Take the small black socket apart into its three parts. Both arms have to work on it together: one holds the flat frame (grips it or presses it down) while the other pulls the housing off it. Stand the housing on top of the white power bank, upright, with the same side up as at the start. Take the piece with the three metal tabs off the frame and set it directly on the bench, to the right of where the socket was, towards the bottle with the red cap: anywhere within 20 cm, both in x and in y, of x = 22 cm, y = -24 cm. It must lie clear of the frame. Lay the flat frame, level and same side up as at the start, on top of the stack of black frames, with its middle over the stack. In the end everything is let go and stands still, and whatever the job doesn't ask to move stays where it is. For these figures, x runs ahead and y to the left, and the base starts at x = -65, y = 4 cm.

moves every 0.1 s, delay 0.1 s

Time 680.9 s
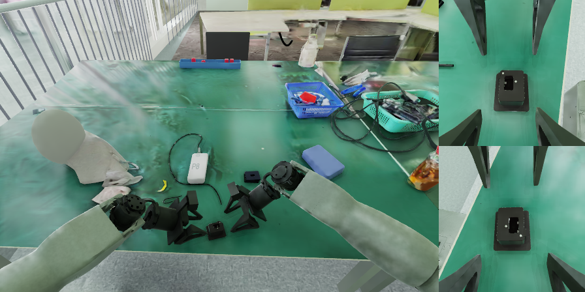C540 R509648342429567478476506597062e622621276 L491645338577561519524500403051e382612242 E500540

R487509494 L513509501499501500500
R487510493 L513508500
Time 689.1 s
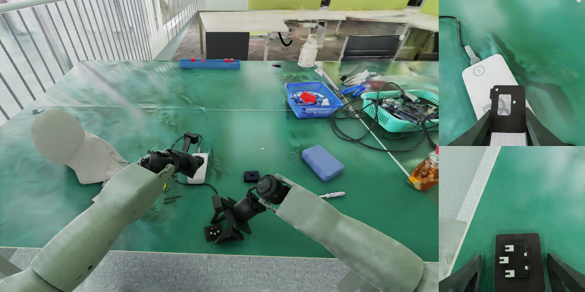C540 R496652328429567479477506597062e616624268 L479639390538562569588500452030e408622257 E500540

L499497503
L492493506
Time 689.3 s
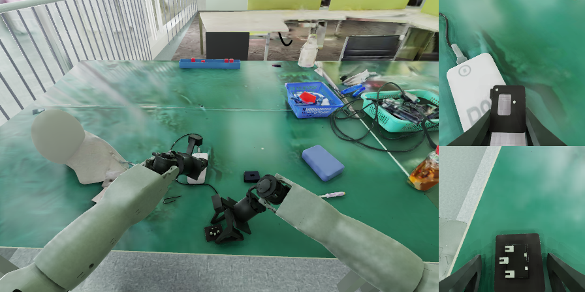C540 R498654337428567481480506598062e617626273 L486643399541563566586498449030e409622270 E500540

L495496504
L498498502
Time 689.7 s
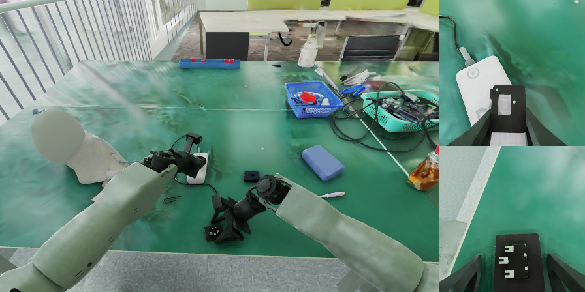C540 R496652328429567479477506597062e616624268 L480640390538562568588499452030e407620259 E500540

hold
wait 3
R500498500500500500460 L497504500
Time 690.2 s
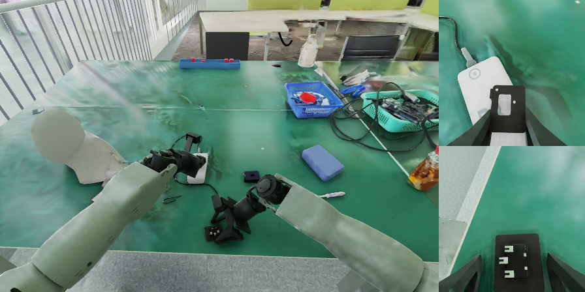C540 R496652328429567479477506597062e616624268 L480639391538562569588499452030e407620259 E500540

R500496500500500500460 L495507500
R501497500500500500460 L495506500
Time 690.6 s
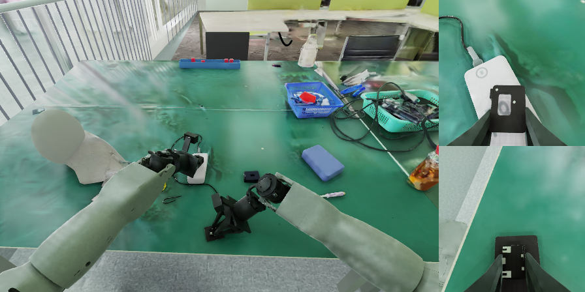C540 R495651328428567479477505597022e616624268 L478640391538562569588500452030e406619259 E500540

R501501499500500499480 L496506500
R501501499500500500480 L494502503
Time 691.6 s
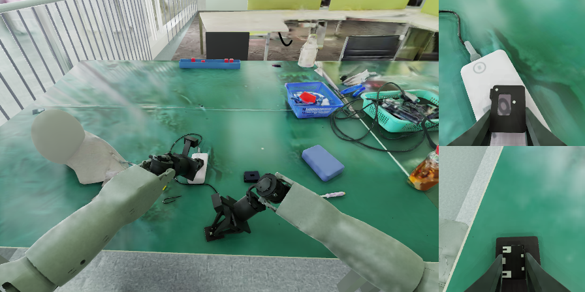C540 R498653337428567481480505598022e617626274 L482646401540561569587500450030e404618271 E500540

L500502498
L500502499
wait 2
R500492500 L500500500500500500534
R500484500 L500500500500500500534
R506475502500502500490 L500500500500500499530
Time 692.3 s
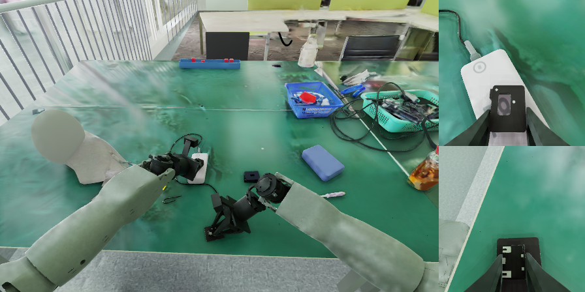C540 R498651336428567481479505598021e617626274 L482646401539561568587500450043e404618271 E500540

R513470505500504500490 L500500500500500499510
R526480506500506499490 L499494498e492491502
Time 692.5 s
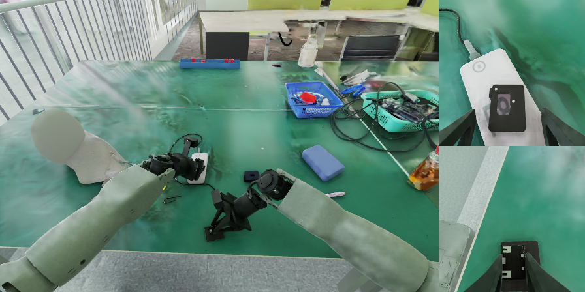C540 R499646336427566482481506598021e618625274 L482646401540561568587500450062e404618271 E500540

R535492506500506499490 L498487496e488488502
R534500504500505499490 L494481499
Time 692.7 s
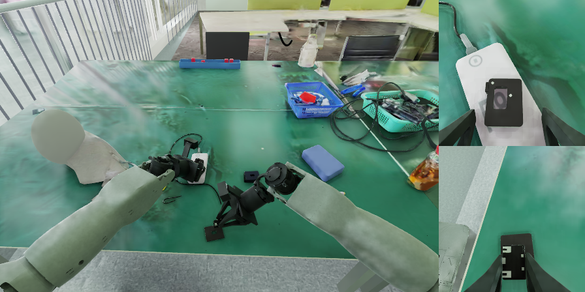C540 R503641338427566485484505599021e622623273 L482647399540563567586498450062e403617270 E500540

R535504503499505499490 L496477494502502501500
R536503503499506500490 L499478486501504501500
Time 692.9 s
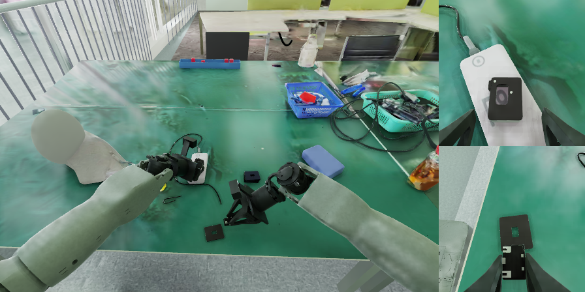C540 R511642339427567488488505599021e627622270 L481644398540562567586499449062e400615270 E500540

R538501504500506500490 L500480481500505501500
R526503502500503500490 L499488489500503501500e484483499
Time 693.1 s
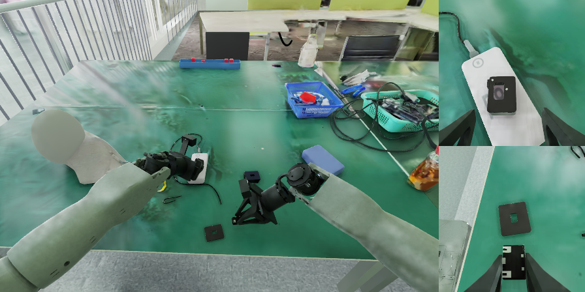C540 R517641340426567491492506600021e631621267 L481640395542562566585500447062e398613269 E500540

R525503502500503500490 L501493482500506502500e481480497
R528500503500505500490 L502492474500510503500
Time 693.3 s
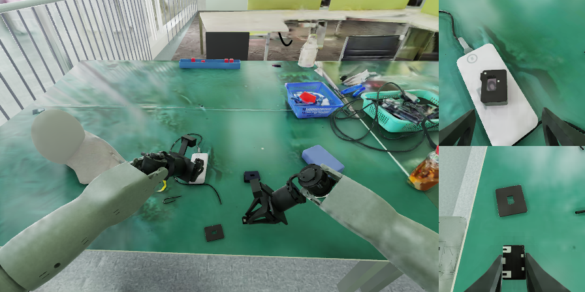C540 R523642341426567493495506600021e635620264 L482640391543564564583500444062e394610268 E500540

R537501503500506500490 L502490467500512502500
R528503503499504499490 L499494481501507502500
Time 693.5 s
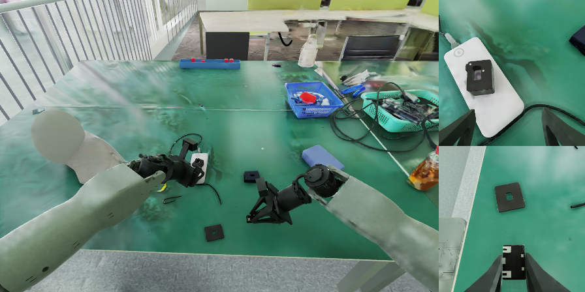C540 R528641341425566495498505600021e638619262 L483638385547565560578500438062e390607267 E500540

R526504502499504499490 L501497479500508502500
R528501503500504500490 L504498472500510503500e483482493
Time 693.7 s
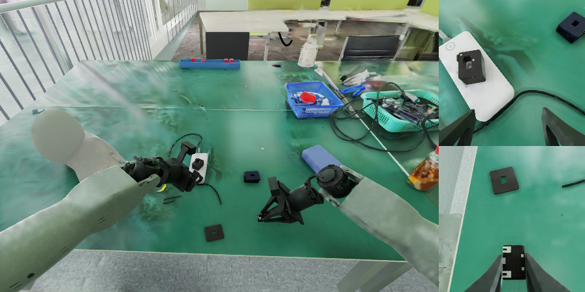C540 R534642342426567497502506600021e641617259 L482638381549566557575501434062e387604265 E500540

R536501503500505501490 L508497464499513503500e481479492
R528503503500504499490e511496486 L501493481501507502500
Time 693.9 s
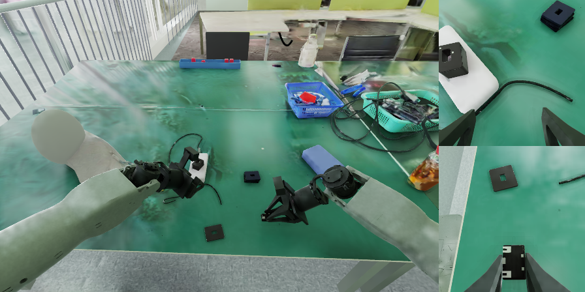C540 R539641343425566499504505600021e644616256 L485640373553568551569501427062e384602263 E500540

R527503503499504499490e510497486 L499491484502506502500
R528503503499505500490 L503495474501510502500
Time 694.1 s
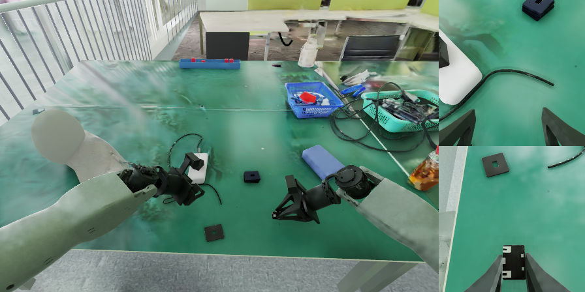C540 R546641344426567502508505600021e647614253 L484640369554569548565502424062e382599262 E500540

R535503502499506500490 L509496463499514502500
R528504502500504499490 L502497479500507502500
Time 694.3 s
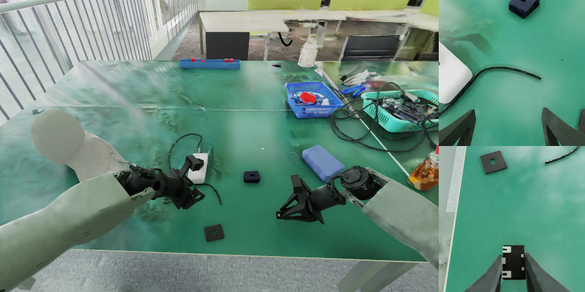C540 R550642344425566504510506599021e648614251 L486639362557570543558502419062e380597260 E500540

R527503503500504500490 L501495482501507502500
R530500504500504501490 L505496473500510502500
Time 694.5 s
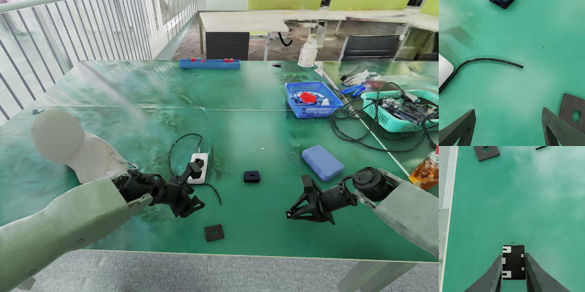C540 R557642345426567507514505599021e651612248 L486640357558571539554502416062e378595259 E500540

R537502503499505500490 L508496464500513502500
R528504503499504498490 L503497479500508502500e492487497
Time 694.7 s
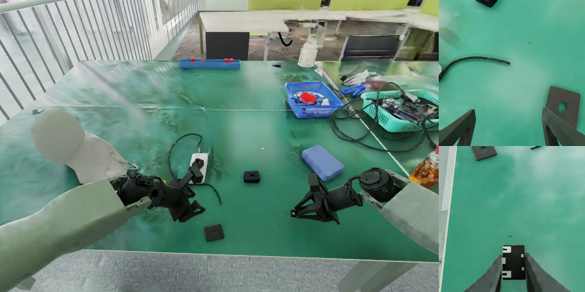C540 R561642346425566508516506599021e653610246 L488639351560572534547502412062e376593258 E500540

R526502503500504499490 L503499483500507502500e494489499
R529500504500505501490 L506498480501509502500
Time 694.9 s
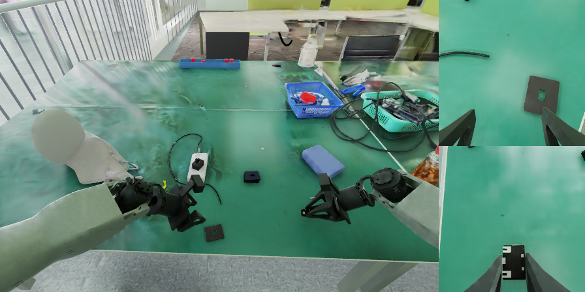C540 R568642347427567511519506598021e656608243 L488641345561574529542501409062e375591257 E500540

R537502503500506500490 L510500473501511502500
R529504503500504499490 L507499482500507501500
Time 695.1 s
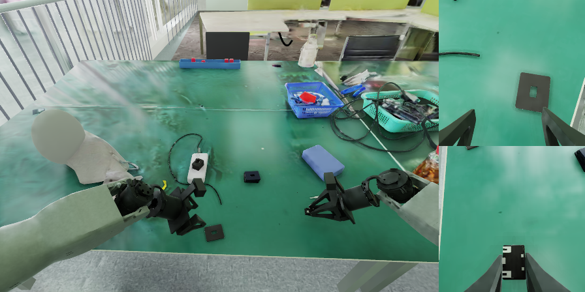C540 R573642347426566513522506597021e658606242 L490641341561575525536502407062e374590257 E500540

R526502502500504499490 L507504494500505500500
R529500504500505501490 L511508500501506501500
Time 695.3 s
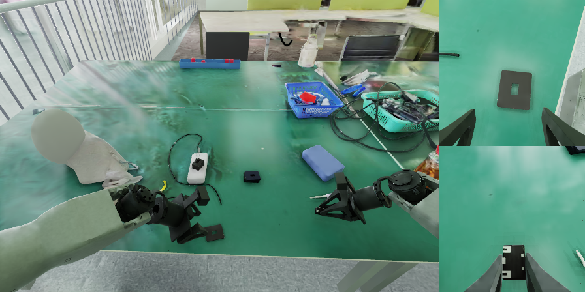C540 R579643348428567516526505597021e660604239 L491642337562576521531501405062e374590256 E500540

R537502504499506500490e508492487 L513511502501507501500
R528504503499504499490e505495492 L513505499500505500500
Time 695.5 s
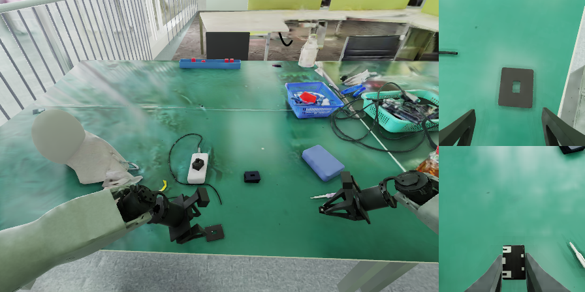C540 R584642349427566518528505596021e661602238 L491644337561577520528502404062e375590258 E500540

R524506502500503500490 L509502502501503500500
R526507501500504500490 L506503503501503500500
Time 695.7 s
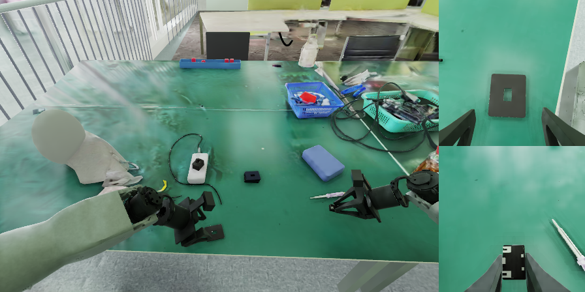C540 R590642350429567520532505595021e662601236 L495646336562576516524501403062e376592259 E500540

R529509501499505500490 L505503504
R523513502499504499490 L504500503
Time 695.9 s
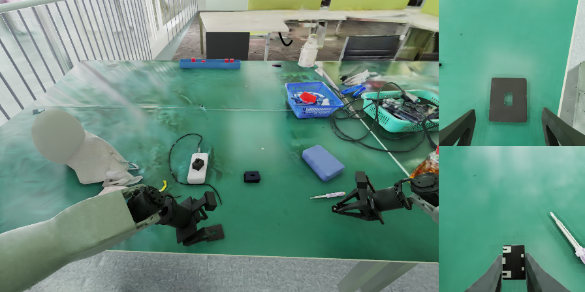C540 R594644350429567522534506594021e663600234 L495647337562577516523502403062e377592260 E500540

R511516502500503500490 L502498502e500495505
R505516501 L502498502e500495505
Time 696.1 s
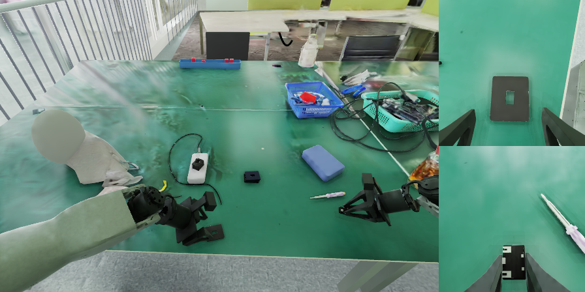C540 R599646351430567524537506593021e664599233 L495648337562577516523501403062e377592261 E500540

R502514499500502500490 L501495504
R502512500 L501495504
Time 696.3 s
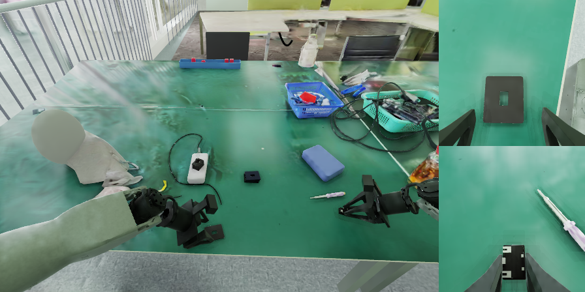C540 R600648351430567525538505592021e664600233 L496649336562577514522501402062e377591261 E500540

R501510500 L501496503
R500509500 L501498501
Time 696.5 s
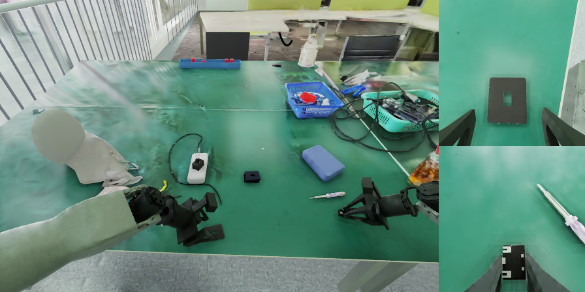C540 R600650351431567526539505592021e663600232 L496648337562577515522501402062e377591261 E500540

R499509500
R499508500
